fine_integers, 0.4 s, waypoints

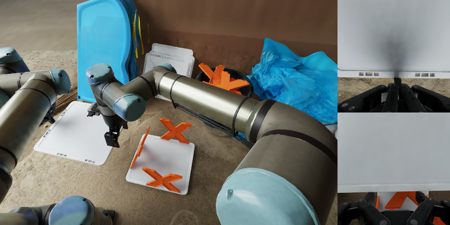R 286 219 235, -1 -1 -100, 98 -17 0, 88. L 341 530 249, 0 1 -100, -99 17 0, 0. Camera -126 4 853, 67 4 -74, 6 -100 0
28643,21880,23456,24051,20186,-131,8751,34072,53029,24945,-20231,23955,91,14

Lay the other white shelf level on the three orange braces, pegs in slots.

28715,24862,22322,23993,20246,63,8760,34153,55404,23625,-20183,23997,10,0
